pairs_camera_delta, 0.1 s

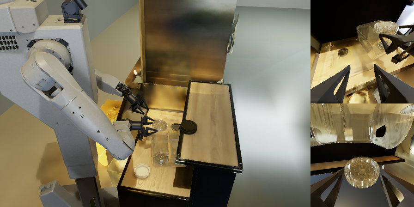R 1 141 1471, 100 4 7, -4 -57 82, 88. L -69 49 1612, 75 66 -7, -50 49 -71, 60. Camera 1135, 0 -83 -56

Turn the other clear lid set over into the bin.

R: position x=+1 y=+6 z=+7 rotation rx=+0.2 ry=-0.4 rz=+0.1 grip=-3 | L: position x=+0 y=+0 z=+0 rotation rx=+0.1 ry=+0.0 rz=+0.0 grip=-1
